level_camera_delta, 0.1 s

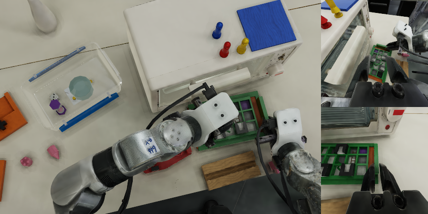R 241 793 177, -16 63 76, 98 0 21, 9. L 128 677 169, 69 58 43, 49 5 -87, 31. Camera 819, 0 97 26, 100 0 0

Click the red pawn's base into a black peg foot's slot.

R500500500500500500491 L495453516505486493499
